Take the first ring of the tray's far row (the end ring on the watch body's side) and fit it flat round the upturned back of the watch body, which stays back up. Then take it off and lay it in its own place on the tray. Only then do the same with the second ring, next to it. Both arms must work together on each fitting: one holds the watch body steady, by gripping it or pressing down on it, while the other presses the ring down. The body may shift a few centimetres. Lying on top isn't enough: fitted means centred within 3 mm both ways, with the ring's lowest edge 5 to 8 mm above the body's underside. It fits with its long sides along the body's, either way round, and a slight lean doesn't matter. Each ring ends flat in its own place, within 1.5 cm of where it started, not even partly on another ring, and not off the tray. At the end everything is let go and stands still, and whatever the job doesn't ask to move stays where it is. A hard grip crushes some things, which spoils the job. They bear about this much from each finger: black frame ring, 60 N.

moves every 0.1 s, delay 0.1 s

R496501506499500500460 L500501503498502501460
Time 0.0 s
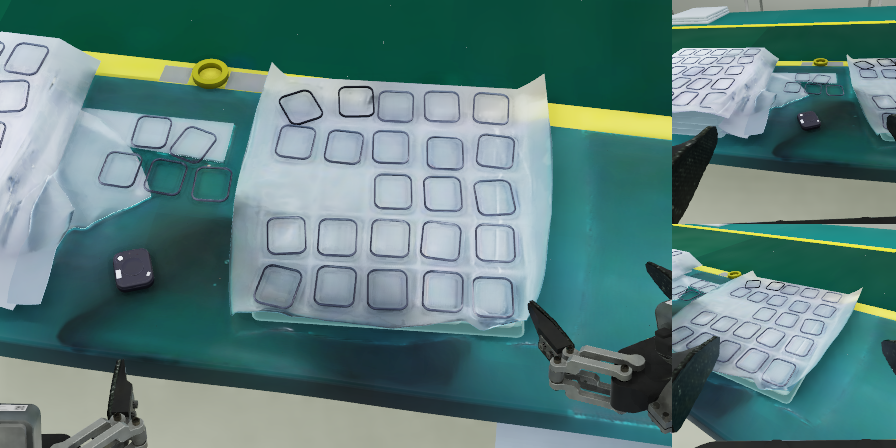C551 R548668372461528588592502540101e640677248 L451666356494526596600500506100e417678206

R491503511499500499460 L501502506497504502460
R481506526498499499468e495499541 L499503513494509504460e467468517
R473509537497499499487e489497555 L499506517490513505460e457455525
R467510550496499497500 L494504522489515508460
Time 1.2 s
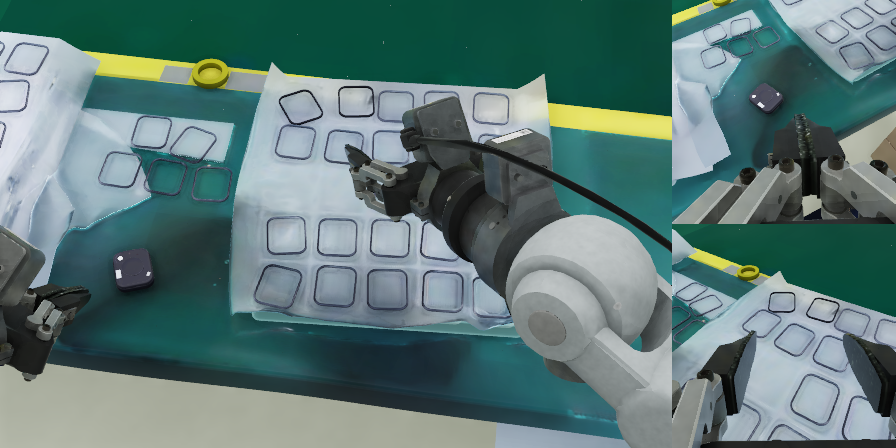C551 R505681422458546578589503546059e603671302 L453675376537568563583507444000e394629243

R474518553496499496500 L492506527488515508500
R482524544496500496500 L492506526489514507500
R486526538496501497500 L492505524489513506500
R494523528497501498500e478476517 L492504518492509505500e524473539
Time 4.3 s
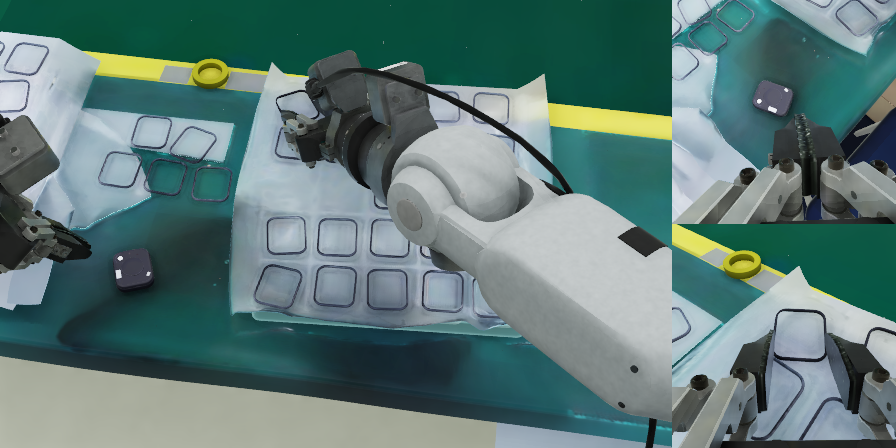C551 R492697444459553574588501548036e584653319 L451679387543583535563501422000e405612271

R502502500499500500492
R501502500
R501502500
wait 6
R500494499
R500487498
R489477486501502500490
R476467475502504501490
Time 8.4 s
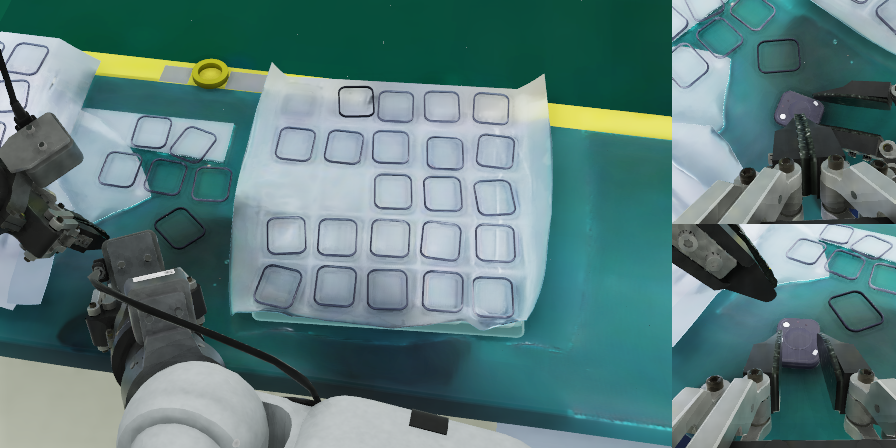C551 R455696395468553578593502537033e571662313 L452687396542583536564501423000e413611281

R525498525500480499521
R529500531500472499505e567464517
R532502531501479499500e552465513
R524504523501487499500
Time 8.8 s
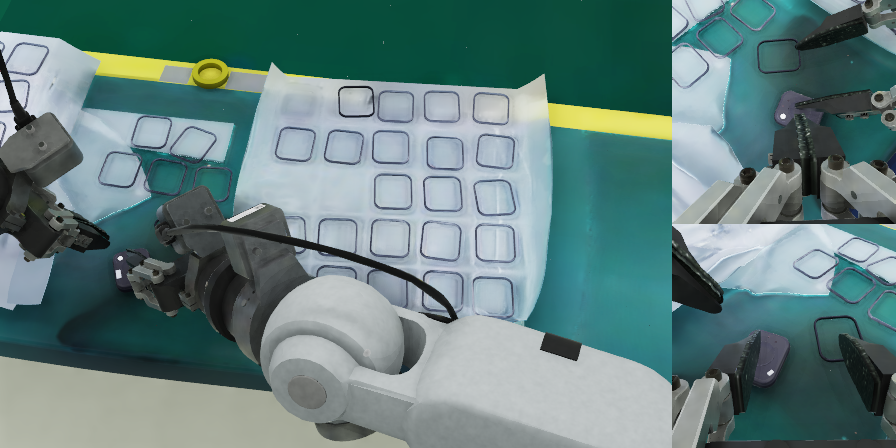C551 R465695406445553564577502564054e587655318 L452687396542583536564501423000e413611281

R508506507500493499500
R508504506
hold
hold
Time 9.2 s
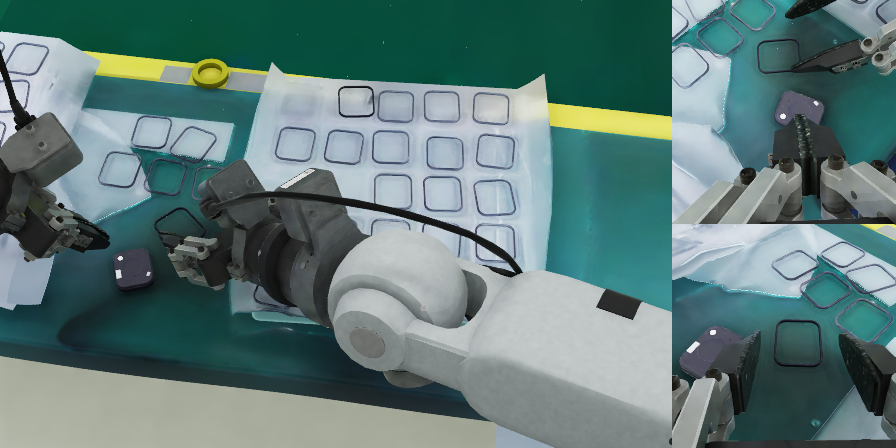C551 R467696407441554561572501569054e592651319 L452687396542583536564501423000e413611281

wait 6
R498504501500500500489
R497507503500500500489
R498508503500500500492
R500506502
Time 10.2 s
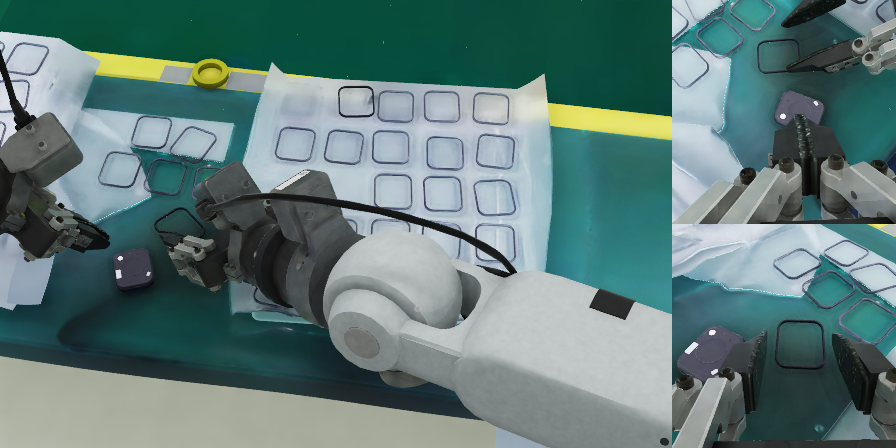C551 R466698408441553561572501569044e591651319 L452687396542583536564501423000e413611281

R500507501
R499508500
R501509499e500497501
R501509499e501496501
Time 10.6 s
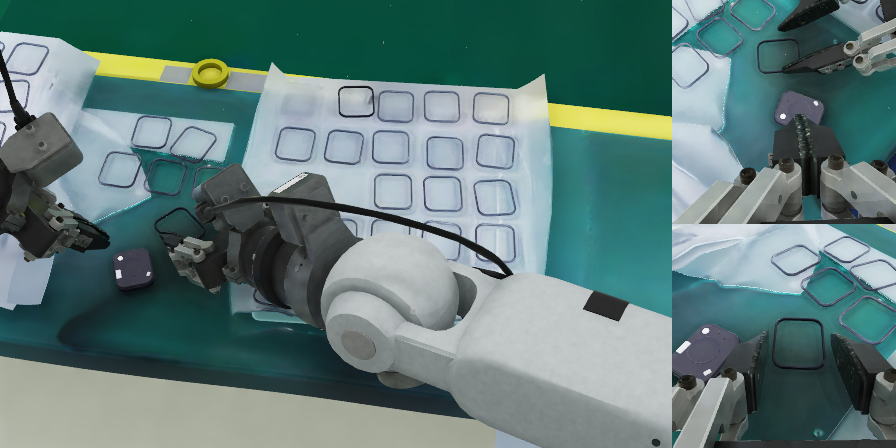C551 R465700408441553561572501569044e590651319 L452687396542583536564501423000e413611281

R502505501
R502501502
hold
hold
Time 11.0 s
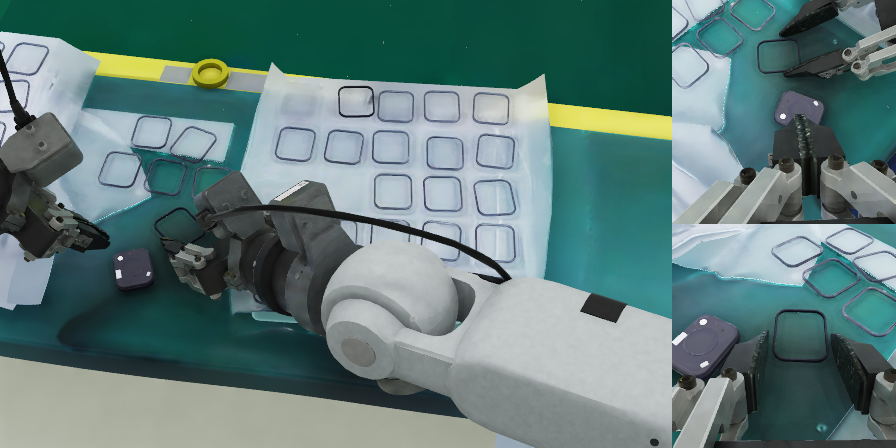C551 R466701408441553561572501569044e590650320 L452687396542583536564501423000e413611281

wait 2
R501501500500500500484
R501501500500500500484
R501501500500500500489
R500501500500500500493
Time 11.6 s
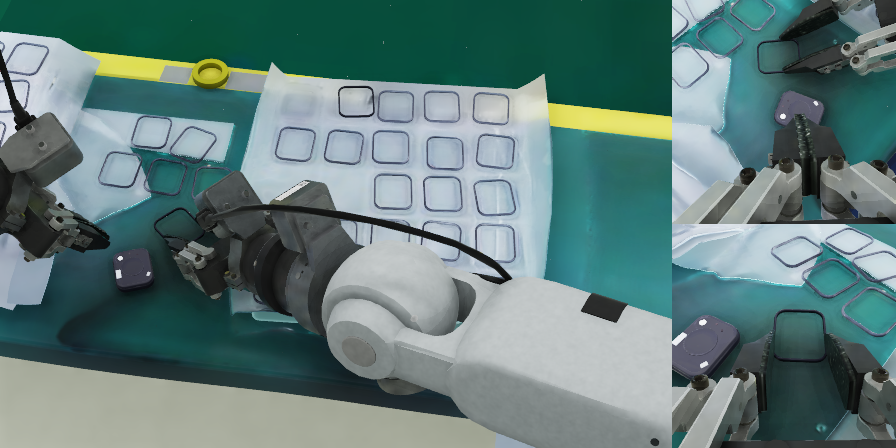C551 R466701408441553561572501569036e590650320 L452687396542583536564501423000e413611281

R500501500500500500493
R500501500500500500493
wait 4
R500494500500503500490
R500488500500506500490
R496479496500509501490
R493473495500511501490
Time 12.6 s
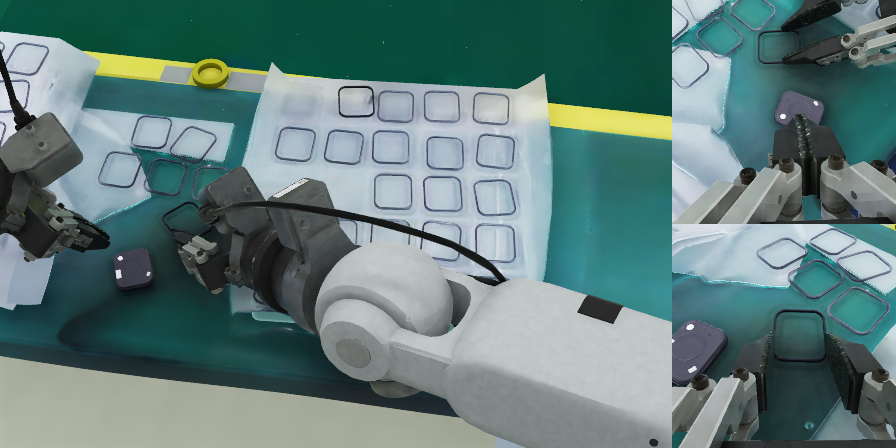C551 R468698410448554566579500562036e588651319 L452687396542583536564501423000e413611281

R484482484500514502490
R477493476500516502490
R471504466499515501490e458516494 Le502492501
R473503469499515501490e455512493 Le502491501
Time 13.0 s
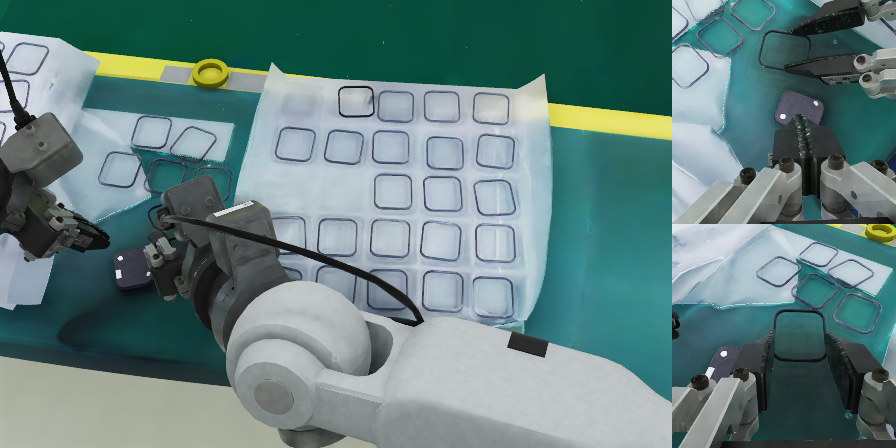C551 R462695402464554577591500542036e577655318 L453687396543583536564500423000e414610281

R479502477500512501490 L498503501500501502500
R485504483500509501490 L502504502500503500500
R495503493500505500490 L503503501
R497501497 L499503500
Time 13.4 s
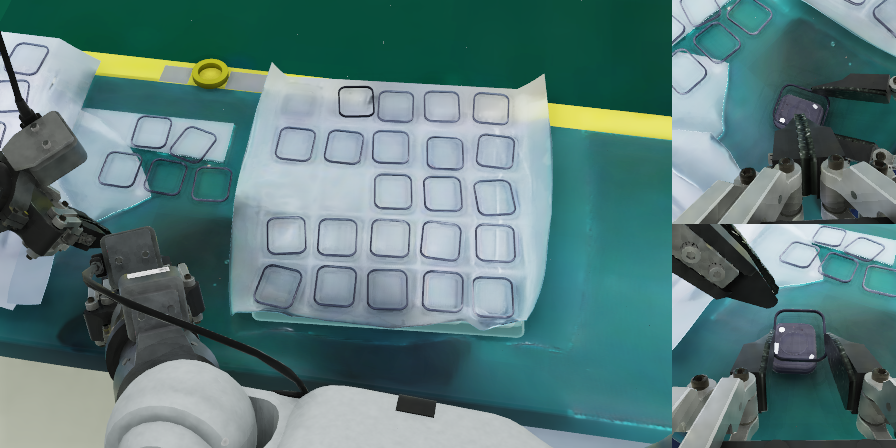C551 R455696395474553581595501530036e565659315 L453688397543583535562501422000e415609282

hold
hold
hold
hold
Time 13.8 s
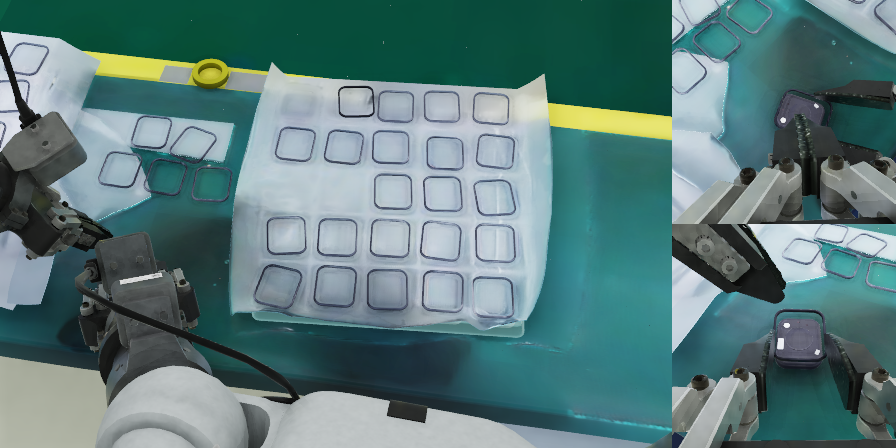C551 R456696395475553581595501530036e564659315 L453688397543584535562501422000e415609282

hold
hold
hold
hold
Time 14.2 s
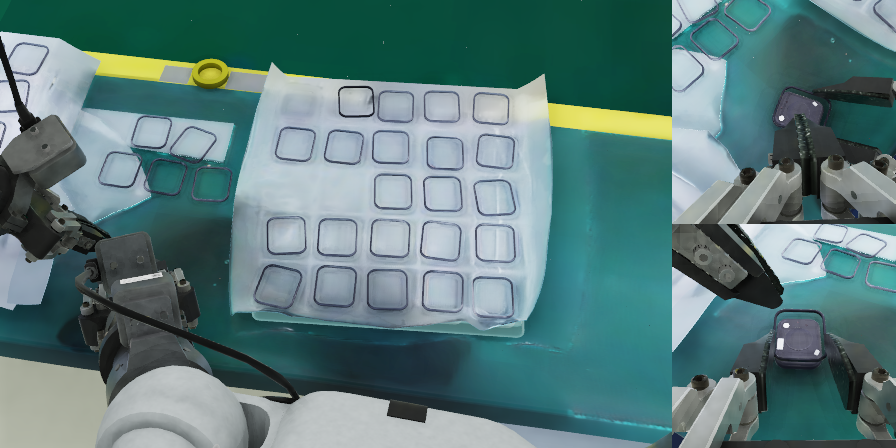C551 R456696395475553581596501530036e564659315 L453688397543583535562500422000e416610283

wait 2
R500501501 L505509504
R500502501 L508516508
R500502501 L507516505
R500503502 L504513504
R500503502e501494504 L503511505
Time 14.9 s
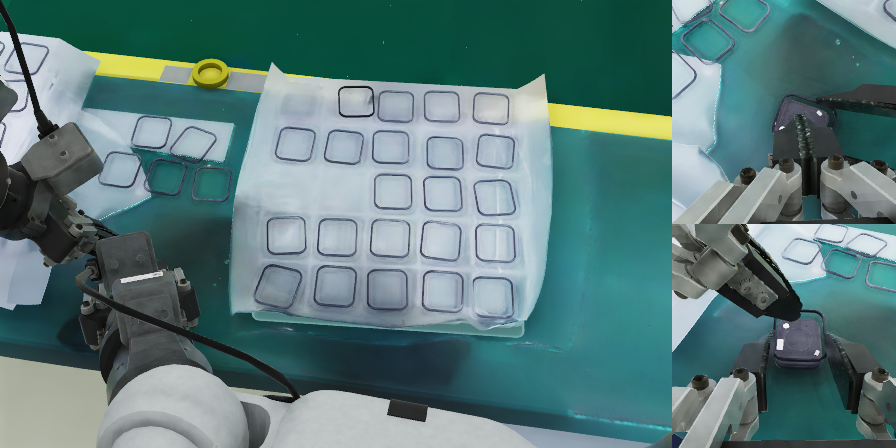C551 R456696396474553581595501530036e564659315 L454693399543583535562501422000e418612285

R500503501e501493504 L506512504
R500501502 L504509503
R501501502 L502507502
R501502501 L502507502
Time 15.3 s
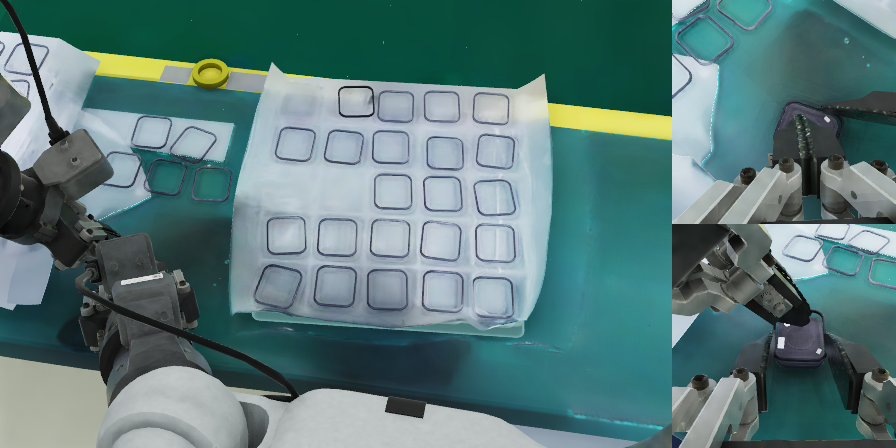C551 R456697396474554580595501530036e564657316 L456697401543583535562501422000e420614287

L502506501
L502507501
R500502501e502493504 L501507501
R500502501e502492504 L501506500
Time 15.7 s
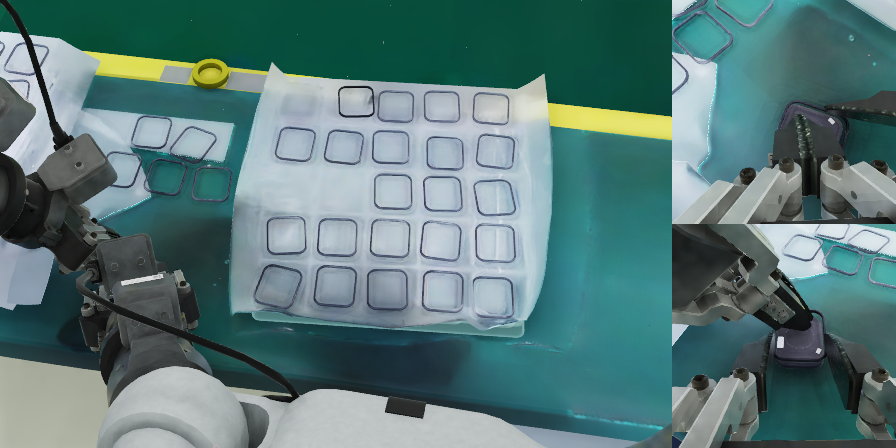C551 R455698395474554580596502530036e564657316 L456698401543583535562501422000e420615287

R501500502 L501505499
L501505499
L501505499
L501505499
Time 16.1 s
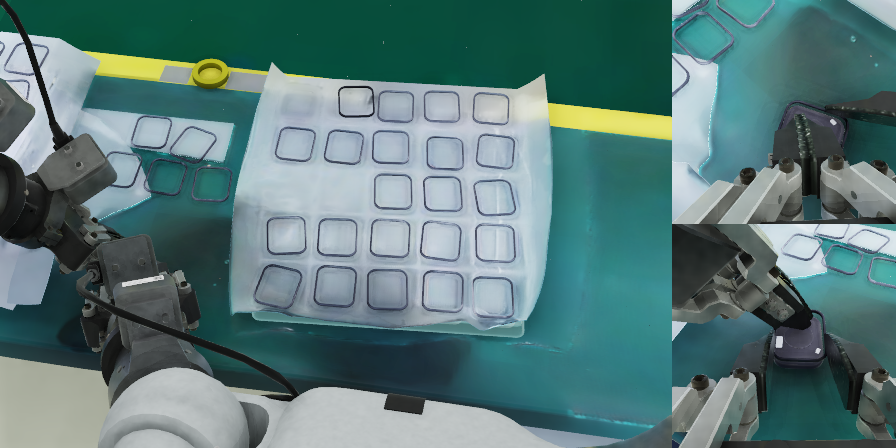C551 R456698396475553581595501530036e564656317 L456698401543583535562501422000e420615287

L501505499
L501505499
L501505499
L501505499
L501505498e500497500
L501505498e500497500
